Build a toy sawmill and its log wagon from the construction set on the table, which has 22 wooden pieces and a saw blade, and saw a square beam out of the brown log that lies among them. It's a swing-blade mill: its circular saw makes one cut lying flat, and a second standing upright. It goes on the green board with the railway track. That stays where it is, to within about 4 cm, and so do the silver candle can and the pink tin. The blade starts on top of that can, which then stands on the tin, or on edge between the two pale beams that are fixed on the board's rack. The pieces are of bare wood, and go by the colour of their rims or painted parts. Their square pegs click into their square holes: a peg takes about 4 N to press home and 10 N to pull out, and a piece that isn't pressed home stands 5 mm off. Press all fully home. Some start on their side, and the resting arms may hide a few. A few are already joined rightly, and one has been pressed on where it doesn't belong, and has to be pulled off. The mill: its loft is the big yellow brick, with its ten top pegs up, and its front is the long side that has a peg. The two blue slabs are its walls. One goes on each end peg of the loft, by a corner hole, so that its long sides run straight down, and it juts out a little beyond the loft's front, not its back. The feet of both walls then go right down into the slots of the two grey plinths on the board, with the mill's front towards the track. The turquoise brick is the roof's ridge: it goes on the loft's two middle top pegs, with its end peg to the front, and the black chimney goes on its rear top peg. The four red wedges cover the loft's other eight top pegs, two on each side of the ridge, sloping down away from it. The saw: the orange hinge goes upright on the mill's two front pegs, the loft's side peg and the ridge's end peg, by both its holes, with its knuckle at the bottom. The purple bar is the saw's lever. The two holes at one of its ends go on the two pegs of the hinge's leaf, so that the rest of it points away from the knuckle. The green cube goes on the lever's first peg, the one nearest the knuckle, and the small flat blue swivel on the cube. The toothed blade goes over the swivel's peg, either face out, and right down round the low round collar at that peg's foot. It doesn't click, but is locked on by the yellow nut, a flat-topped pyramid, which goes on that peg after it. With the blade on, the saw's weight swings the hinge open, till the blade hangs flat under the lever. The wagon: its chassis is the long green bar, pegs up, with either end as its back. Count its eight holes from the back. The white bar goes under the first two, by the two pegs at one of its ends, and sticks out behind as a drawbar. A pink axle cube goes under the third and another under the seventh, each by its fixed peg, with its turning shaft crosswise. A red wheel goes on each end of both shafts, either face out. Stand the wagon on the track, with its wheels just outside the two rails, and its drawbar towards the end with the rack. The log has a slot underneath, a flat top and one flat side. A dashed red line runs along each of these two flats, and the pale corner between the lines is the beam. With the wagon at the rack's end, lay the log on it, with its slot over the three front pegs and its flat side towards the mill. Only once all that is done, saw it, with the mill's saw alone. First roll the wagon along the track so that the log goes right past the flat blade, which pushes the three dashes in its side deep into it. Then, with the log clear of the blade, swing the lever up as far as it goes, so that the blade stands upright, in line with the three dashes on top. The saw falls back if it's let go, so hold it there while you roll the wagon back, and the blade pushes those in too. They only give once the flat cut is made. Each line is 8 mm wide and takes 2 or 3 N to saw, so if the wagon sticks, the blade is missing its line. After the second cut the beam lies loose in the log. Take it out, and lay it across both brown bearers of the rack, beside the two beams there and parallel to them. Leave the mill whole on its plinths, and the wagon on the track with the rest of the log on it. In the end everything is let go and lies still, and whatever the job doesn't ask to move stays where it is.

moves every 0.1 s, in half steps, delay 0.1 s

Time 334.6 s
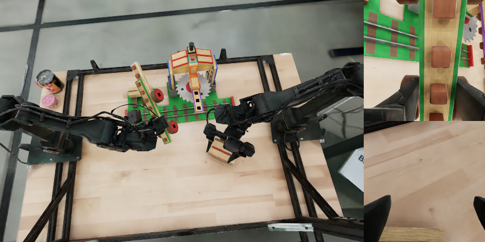C569 R528688291463574444409482537079 L476684323547568556576436515031

R541518512528412503500 L491534549446440501490
R541520514528410501500 L495536548446442501490
R537524516528408497500 L491536545446440501490
R535530516529408493500 L488532543448438501490
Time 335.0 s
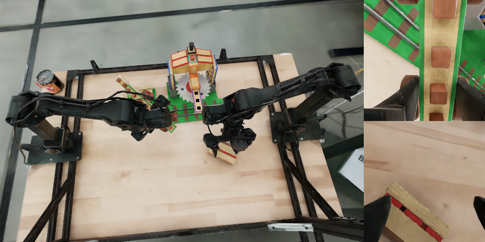C569 R536691294497584446406480474079 L474691332524587543559452565031

R530534519525408486500 L484526539451436503490
R528538521522408480500 L480522534453434505490
R522528518512426479500 L477518532455434506490
R517520516506442482500 L477516528455432506490
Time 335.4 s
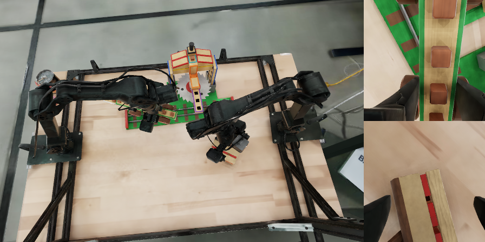C569 R541698297534589469439496421079 L471696340507598519522480596031

R509508509501472488500 L482528520467446505490
R502504504500490496500 L486542515477462506490
L493530505490484503490
L498512502496494502490
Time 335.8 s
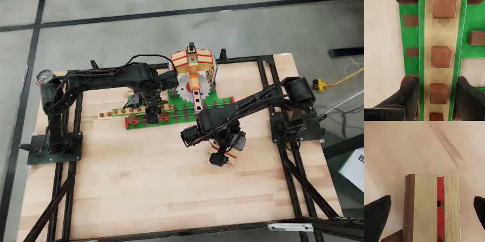C569 R543700299544587478455500411079 L468702343500600500489500599031

hold
hold
hold
hold
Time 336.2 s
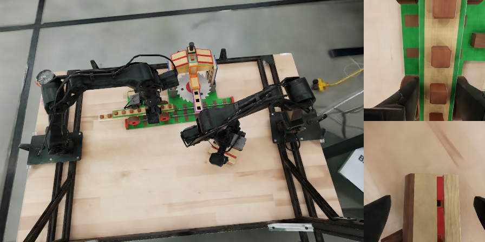C569 R543700299544587478455500411079 L468702343500600499488501599031

L498508500
L496518500
L496518500
L498514500
L498512502
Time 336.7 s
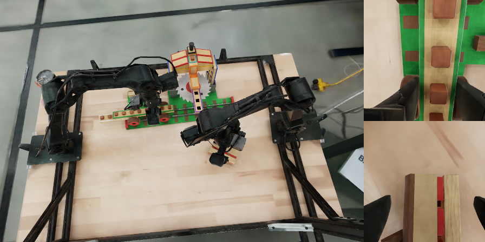C569 R543700299544587478455500411079 L468705343500600499488501599031

L498512500
L498512500
L498510500
L500510502
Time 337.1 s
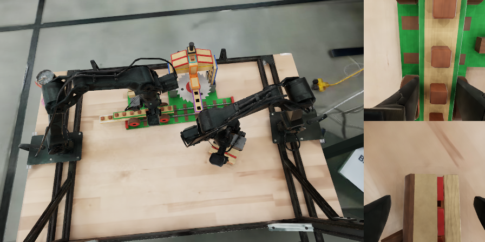C569 R543700299544587478455500411079 L468707343500600499488501599031

L498510500
L498504500
L498504500
L498504500
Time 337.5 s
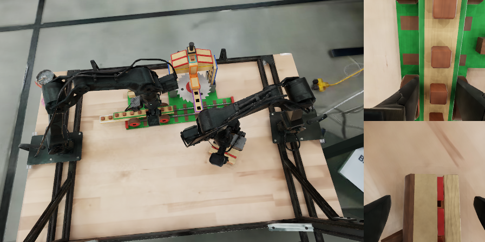C569 R543700299544587478455500411079 L468708343501600499488501599031

L498504500
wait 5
L500500500500500502514
R500500502 L500496500500500502514
L500498500500500502513
L502496502
L504478500
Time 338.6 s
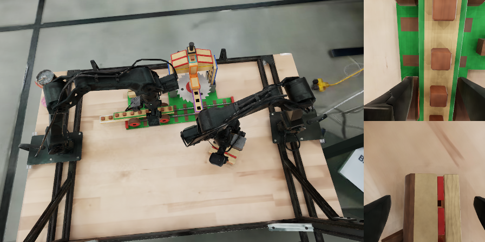C569 R543700299544587478454500411079 L467708343499600498488501599044

L502464502
L502462500
L502468500
L502474500
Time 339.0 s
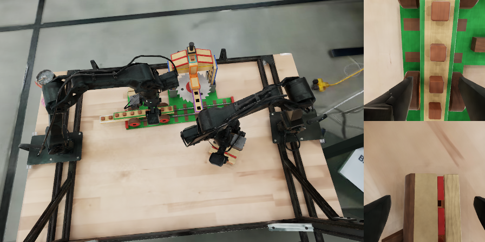C569 R543700299544587478454500411079 L467704343498600498488501599044

L502476500
L502480500
L502484500
L502486500
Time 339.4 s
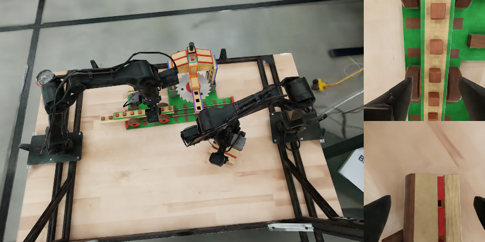C569 R543700299544587478454500411079 L468700343499600498488501599044

L502486500
L502486500
L502486500
L502490500
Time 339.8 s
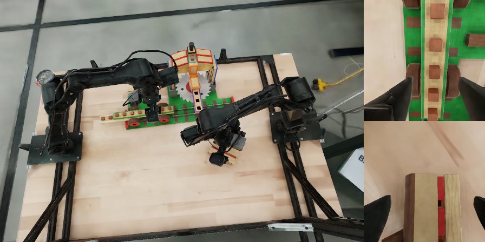C569 R543700299544587478454500411079 L468698344499600499488501599044

L500496500
L502494500
L502496500
L502496500
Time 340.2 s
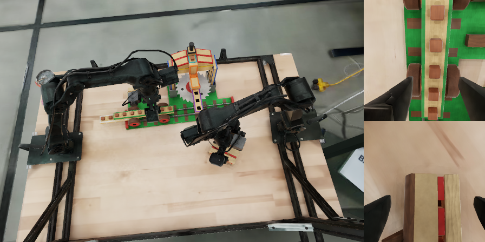C569 R543700299544587478454500411079 L468697343499600498488501599044

hold
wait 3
R511524493 L488480495503524494500
R523548486 L479462492507550489500
R530558485 L465446486514576483500
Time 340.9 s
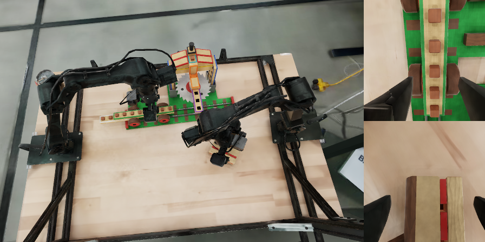C569 R544701299545586478455501411079 L467696343500600499492501600044

R526554484 L457440484518590480500
R521542488 L450444481524596480500
R515532489 L446450478528598483500
R509516495500500500460 L444458478534596485500
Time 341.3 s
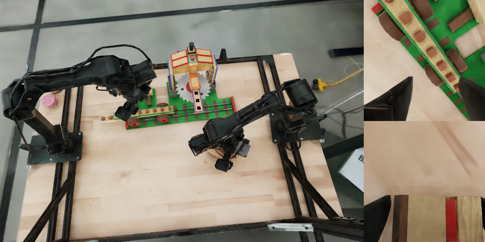C569 R549712296544587478455500411079 L457683340517598506555485582044

R504504498500500500460 L444464478537596488500
R500500500500502500460 L442474478541594490500
R498500500500502500460 L442480478543592488500
R498470500500500502460 L446488478547590491500
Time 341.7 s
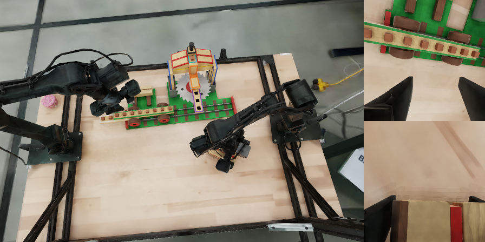C569 R550714295544587478454500411068 L446676336533593513590465525044

R496438500 L446494480551586493500
R468404499498498524490 L457498484545568494500
R442388500498498542490 L469504487534552497500
R431376505499506550490 L484502494518526498500
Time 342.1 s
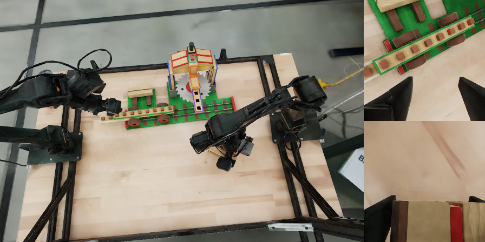C569 R546701295536590477455496411068 L437675333547586518585461464044

R433372511499516550490 L494500497506508499500
R426398521500542538490 L500498500
R413424523501562528490
R411458527499574514490
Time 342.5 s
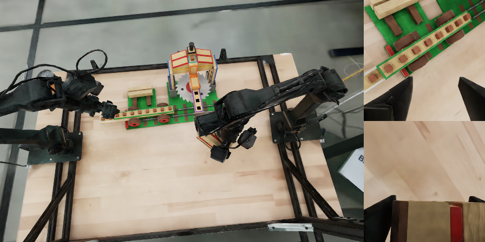C569 R532679298504597475443482420068 L435675332549585519582462456045

R413476527497576508490
R418490532494576503490
R418492534492576503490
R422496538488576503490
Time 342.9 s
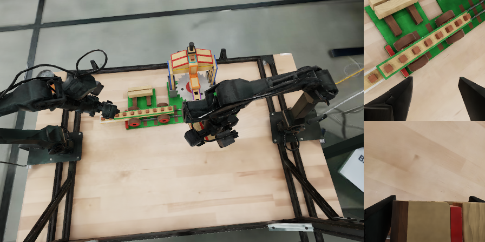C569 R515675304486596478412478459068 L435675332549585519582462456045

R422494540486576503490
R425494545484576502490
R425494549483574504490
R427494549480574504490
